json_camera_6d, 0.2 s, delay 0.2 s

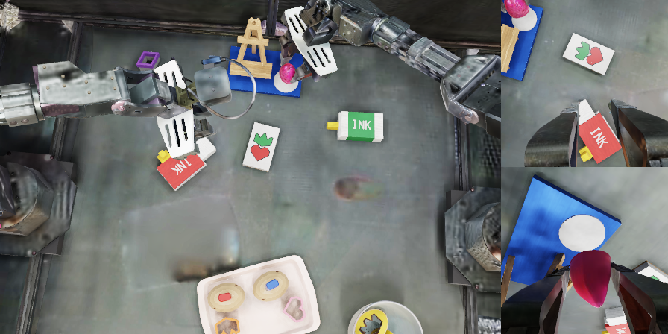R 83 -199 1030, -24 36 90, 41 88 -24, 35. L -71 -76 856, 50 11 86, 22 94 -25, 26. Camera 1015, 1 -25 -97
{"right": {"position": [0.083, -0.199, 1.030], "rotation": [0.881, -0.311, 0.356, 0.408, 0.881, -0.240], "gripper": 0.035}, "left": {"position": [-0.071, -0.076, 0.856], "rotation": [0.840, -0.309, -0.446, 0.216, 0.944, -0.248], "gripper": 0.026}}

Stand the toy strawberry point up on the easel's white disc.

{"right": {"position": [0.079, -0.203, 1.024], "rotation": [0.877, -0.317, 0.360, 0.411, 0.884, -0.222], "gripper": 0.000}, "left": {"position": [-0.137, -0.056, 0.865], "rotation": [0.837, -0.352, -0.419, 0.272, 0.932, -0.238], "gripper": 0.026}}
